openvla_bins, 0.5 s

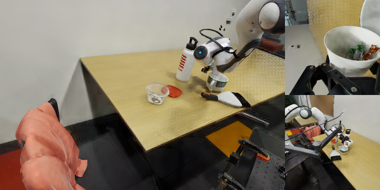R 453 -203 1152, 50 1 87, -43 87 24, 76. Camera 541, 14 -82 -55

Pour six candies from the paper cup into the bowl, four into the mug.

131 126 122 156 122 143 220
